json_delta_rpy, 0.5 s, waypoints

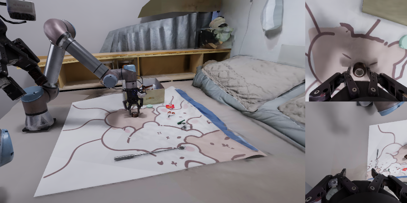R 379 -371 421, 48 0 -88, 1 100 0, 88. L 588 343 28, 6 -18 -98, 94 34 0, 57. Camera 570 -731 522, 12 93 -36, 99 -13 0

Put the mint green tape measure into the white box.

{"left": {"position": {"x": 1.1, "y": 0.3, "z": 46.0}, "rotation": {"roll": 0.0, "pitch": -0.1, "yaw": 0.1}, "grip": 0.77}}
